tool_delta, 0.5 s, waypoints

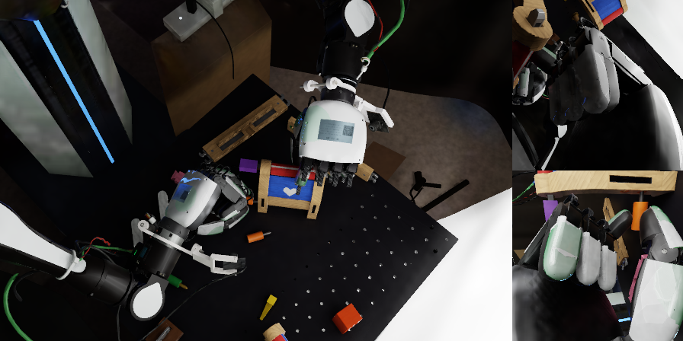R -23 879 334, 43 77 48, -20 59 -78, 9, tips 38 88 67, 39 53 72, 23 74 4, 40 72 -8, 55 70 -19. L 69 791 352, -55 83 -12, -1 -15 -99, 16, tips 18 -92 79, 18 -48 81, 14 -73 18, 31 -73 7, 48 -74 -3. Camera 913, 0 91 41, 100 0 0

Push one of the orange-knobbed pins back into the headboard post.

R506499503500500500491t500501500i500500500m500500500 L499499503500499499484t500500500i500500500
